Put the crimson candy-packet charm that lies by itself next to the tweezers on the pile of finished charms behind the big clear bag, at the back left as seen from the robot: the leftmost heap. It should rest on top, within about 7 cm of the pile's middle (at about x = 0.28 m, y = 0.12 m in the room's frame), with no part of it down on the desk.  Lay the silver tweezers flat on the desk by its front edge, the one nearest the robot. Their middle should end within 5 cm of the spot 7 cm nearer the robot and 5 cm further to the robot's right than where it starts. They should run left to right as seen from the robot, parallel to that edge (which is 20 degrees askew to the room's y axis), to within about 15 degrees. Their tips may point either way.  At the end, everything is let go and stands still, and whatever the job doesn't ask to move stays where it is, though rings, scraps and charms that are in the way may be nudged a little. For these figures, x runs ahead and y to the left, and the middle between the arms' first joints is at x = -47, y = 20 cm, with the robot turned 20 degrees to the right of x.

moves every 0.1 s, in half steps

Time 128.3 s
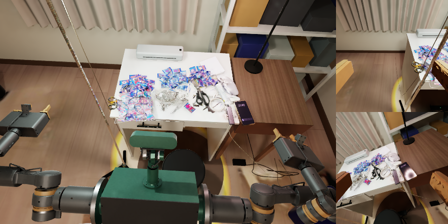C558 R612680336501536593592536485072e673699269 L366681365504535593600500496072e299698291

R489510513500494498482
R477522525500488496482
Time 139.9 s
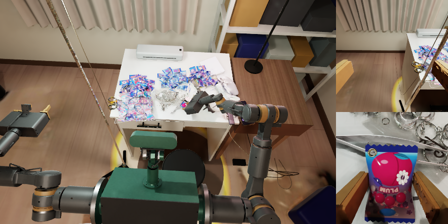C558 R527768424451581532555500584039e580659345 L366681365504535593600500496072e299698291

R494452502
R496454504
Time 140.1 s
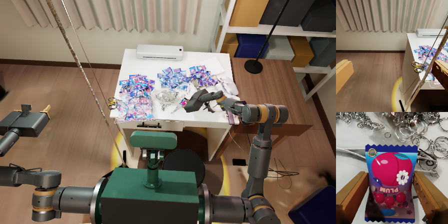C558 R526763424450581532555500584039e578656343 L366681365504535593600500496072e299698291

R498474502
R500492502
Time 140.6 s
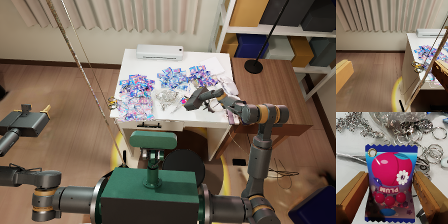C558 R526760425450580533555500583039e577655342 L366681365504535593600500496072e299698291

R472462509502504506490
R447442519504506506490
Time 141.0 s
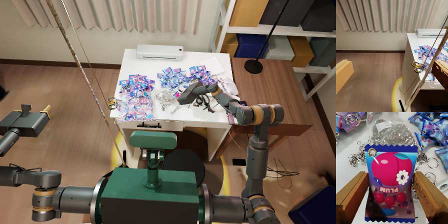C558 R514748430448576538559501581039e570653339 L366681365504535593600500496072e299698291

R398456535511508511490
R392478536515512515490
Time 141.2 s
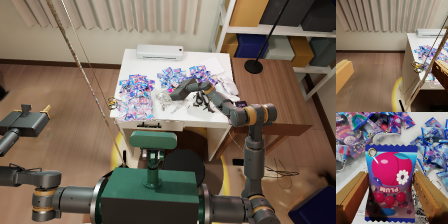C558 R502744434446572544562500578039e565655339 L366681365504535593600500496072e299698291

R390494538519516519490
R388504534515514517490
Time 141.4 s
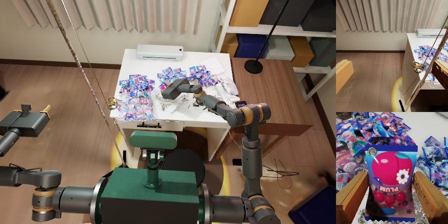C558 R491743439444564552567499574039e563659341 L366681365504535593600500496072e299698291

R386506532511510515490
R384506534513510513490
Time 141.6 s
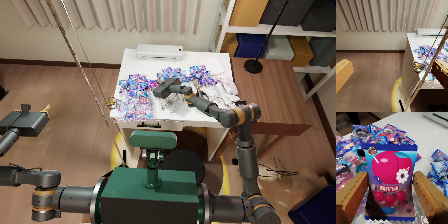C558 R479743443443559558571499571039e558666344 L366681365504535593600500496072e299698291

R386506536513510513490
R392506532511510513490
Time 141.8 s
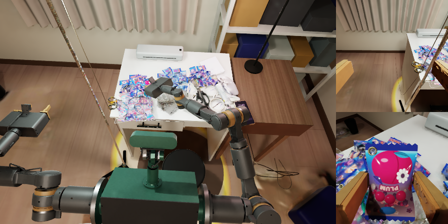C558 R467743447443553563573499568039e551674345 L366681365504535593600500496072e299698291

R399506529511510511490
R425506522511508509490
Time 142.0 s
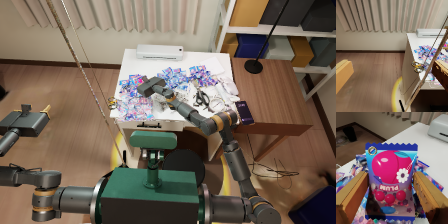C558 R457744450443548567576500565039e544683345 L366681365504535593600500496072e299698291

R449506513511506509490
R461512512504504508490
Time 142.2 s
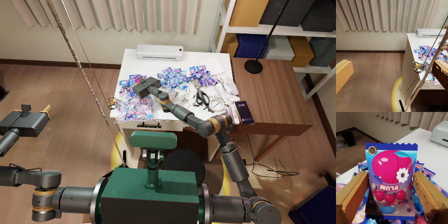C558 R453745452443544570578500563039e541689345 L366681365504535593600500496072e299698291

R466516510
R468516510e424550466
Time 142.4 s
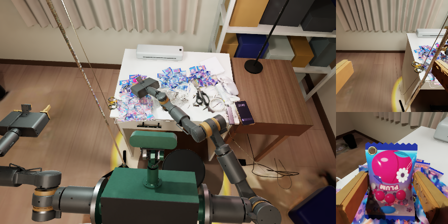C558 R450746454443543570578503562039e534694343 L366681365504535593600500496072e299698291

R475520511
R474524507
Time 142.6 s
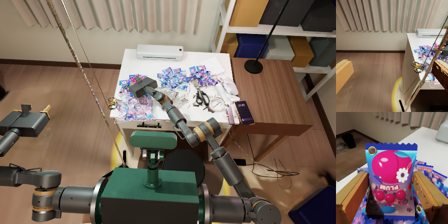C558 R447748455443543570578502562039e530702341 L366681365504535593600500496072e299698291

R480530509
R490516505
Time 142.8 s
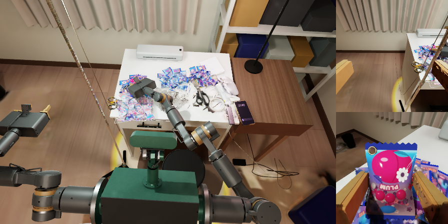C558 R446751456444544570578501562039e529710341 L366681365504535593600500496072e299698291

R498508500
hold
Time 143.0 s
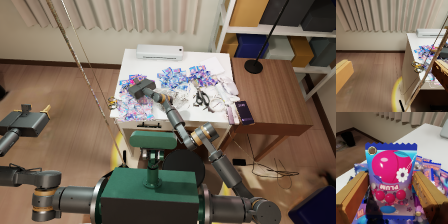C558 R445752456443544570578501563039e529712341 L366681365504535593600500496072e299698291

hold
hold
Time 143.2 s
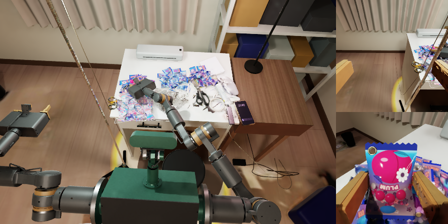C558 R445752456443544570578501563039e529712341 L366681365504535593600500496072e299698291

hold
R500500500500500500514
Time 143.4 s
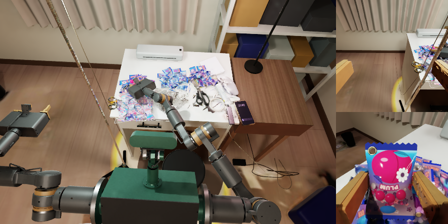C558 R445752456443544570578501563041e529712341 L366681365504535593600500496072e299698291

R500500500500500500510
R500500500500500500505
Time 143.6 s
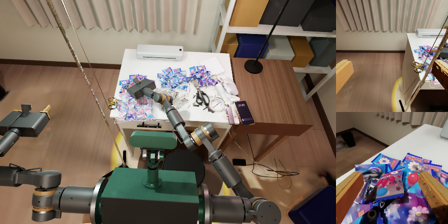C558 R445752456443544570578501563050e529712341 L366681365504535593600500496072e299698291

hold
hold
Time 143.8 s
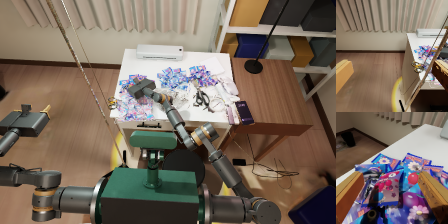C558 R445752456443544570578501563049e529712341 L366681365504535593600500496072e299698291

hold
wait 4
R513486487492500492500
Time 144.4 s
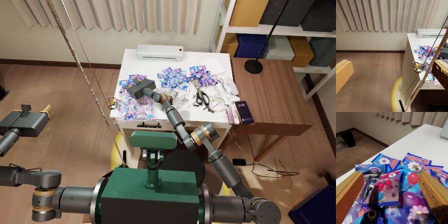C558 R446752455444546569578501563049e529709341 L366681365504535593600500496072e299698291

R529472476485500487500
R552460465481500485500
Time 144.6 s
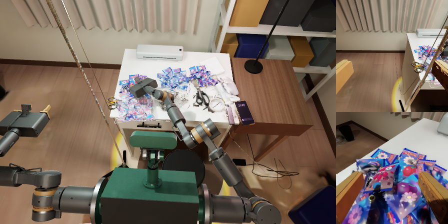C558 R450749452447553566578501563049e527697339 L366681365504535593600500496072e299698291

R570456454477500481500
R568466460483492479500
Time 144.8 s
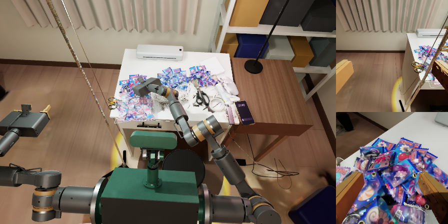C558 R457745447450562560577500564049e528685336 L366681365504535593600500496072e299698291

R565484471489484479500
R547498479495472476500
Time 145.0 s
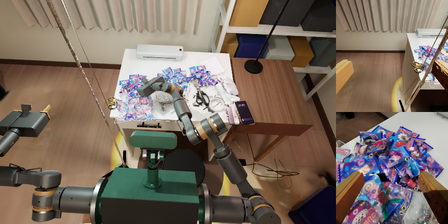C558 R463744443451568554571496570049e530680336 L366681365504535593600500496072e299698291

R530498490501460474500
R536504490501458474500
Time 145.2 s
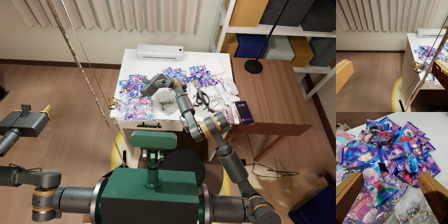C558 R466744442450574545557489581049e533680339 L366681365504535593600500496072e299698291

R551510485501456472500
R559510481501456474500
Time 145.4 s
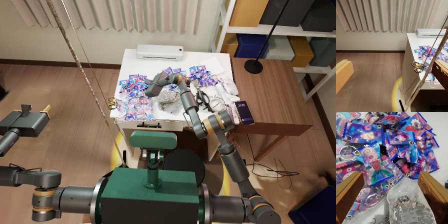C558 R472746439451579537541483590049e537681342 L366681365504535593600500496072e299698291

R563514481501458474500
R565514481501458474500
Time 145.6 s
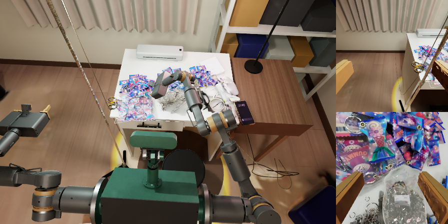C558 R478747437454584529523480595049e541681344 L366681365504535593600500496072e299698291

R563512479503456474500
R563512479503456474500
